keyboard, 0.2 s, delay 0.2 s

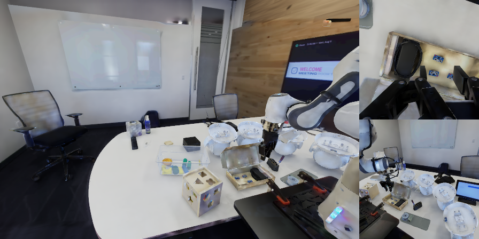R 484 455 675, 5 100 0, -85 5 -52, 41. Camera 655, 1 35 94, 100 -3 0

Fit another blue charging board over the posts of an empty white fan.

> a9 f17 s2 k1 e3 j1 x1
